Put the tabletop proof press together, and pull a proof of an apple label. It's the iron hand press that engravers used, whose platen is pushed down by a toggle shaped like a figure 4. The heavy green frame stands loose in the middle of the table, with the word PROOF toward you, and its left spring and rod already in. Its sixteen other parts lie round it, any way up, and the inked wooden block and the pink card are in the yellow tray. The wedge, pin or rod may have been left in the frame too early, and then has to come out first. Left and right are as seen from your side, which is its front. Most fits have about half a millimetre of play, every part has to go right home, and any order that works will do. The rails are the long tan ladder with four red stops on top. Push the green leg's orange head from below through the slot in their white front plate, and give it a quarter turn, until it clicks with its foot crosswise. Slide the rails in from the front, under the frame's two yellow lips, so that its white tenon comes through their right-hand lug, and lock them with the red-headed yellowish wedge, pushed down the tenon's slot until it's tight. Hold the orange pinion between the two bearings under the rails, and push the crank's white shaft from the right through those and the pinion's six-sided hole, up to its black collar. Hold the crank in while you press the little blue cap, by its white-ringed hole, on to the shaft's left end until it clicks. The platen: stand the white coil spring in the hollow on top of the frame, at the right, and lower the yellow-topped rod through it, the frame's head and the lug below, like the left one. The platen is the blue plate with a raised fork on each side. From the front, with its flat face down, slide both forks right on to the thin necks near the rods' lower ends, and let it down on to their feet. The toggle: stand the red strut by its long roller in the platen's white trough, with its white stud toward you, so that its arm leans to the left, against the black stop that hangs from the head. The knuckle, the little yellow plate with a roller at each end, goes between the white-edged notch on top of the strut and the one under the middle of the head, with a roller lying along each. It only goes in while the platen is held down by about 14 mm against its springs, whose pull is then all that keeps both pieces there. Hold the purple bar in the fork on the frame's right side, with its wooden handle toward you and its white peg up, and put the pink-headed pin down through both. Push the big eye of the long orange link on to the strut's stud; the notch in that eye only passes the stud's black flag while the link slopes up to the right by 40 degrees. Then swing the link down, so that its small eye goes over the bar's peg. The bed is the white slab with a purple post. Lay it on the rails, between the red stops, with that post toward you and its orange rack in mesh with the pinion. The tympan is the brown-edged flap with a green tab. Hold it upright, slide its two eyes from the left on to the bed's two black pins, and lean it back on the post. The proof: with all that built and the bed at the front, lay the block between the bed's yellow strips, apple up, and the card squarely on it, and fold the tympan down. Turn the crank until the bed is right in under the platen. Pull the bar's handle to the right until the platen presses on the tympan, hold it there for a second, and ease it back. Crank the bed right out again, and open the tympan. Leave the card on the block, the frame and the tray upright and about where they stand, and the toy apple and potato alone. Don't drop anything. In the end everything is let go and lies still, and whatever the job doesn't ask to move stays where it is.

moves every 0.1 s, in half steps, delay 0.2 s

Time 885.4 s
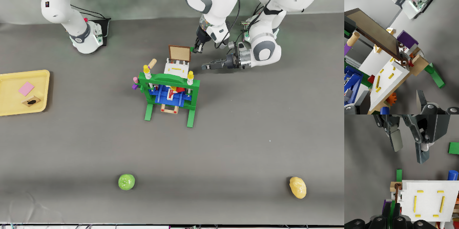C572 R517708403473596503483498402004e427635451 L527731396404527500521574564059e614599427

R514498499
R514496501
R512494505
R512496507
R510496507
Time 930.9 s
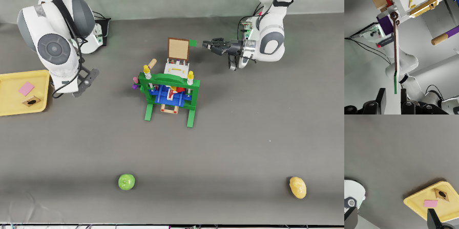C572 R388676355460587530443502418084e368597441 L527707412401500517484457411020e613595440

R434550506504504496500
R432552506506504496500
R430554506506504498500
R420558503506506498500
R434550504506504498500
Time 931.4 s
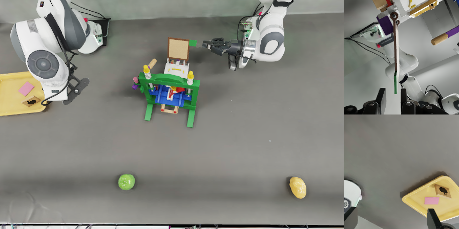C572 R376684354461585534437502422084e366597440 L527707412401500517484457411020e613595440

R430552502506504498500
R426556497506504500500
R416562495506504502500
R430554496508502504500
R426554497508504504500e518510475
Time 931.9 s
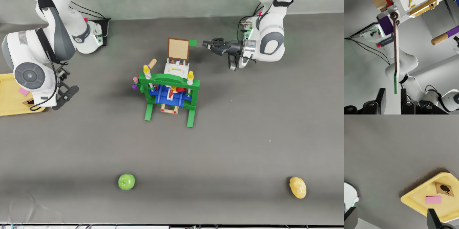C572 R364692354463585537433503426084e365597439 L527707412401500517484457411020e613595440

R426556495508504504500e520512469
R418562495508506504500
R430554498508504503500
R430554500508504503500
R432558498508506503500
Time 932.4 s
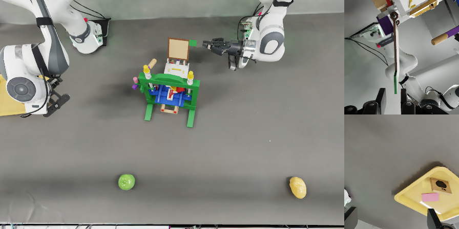C572 R351701352462583541428502430084e368599435 L527707412401500517484457411020e613595440

R426562497508506501500
R440554500508506499500
R438558500508508499500
R438562500506510496500
R430566498506512496500
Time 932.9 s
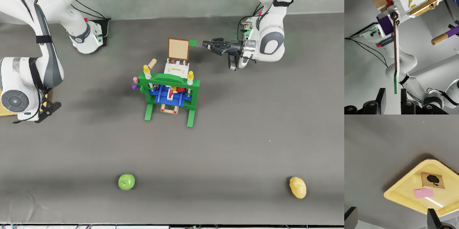C572 R338708351460580544426500433084e372602429 L527707412401500517485457411020e613595440

R444556498506510496500
R440556498506510496500
R438556494506510498500
R431558490506510498500
R443548488504508496500e506538442
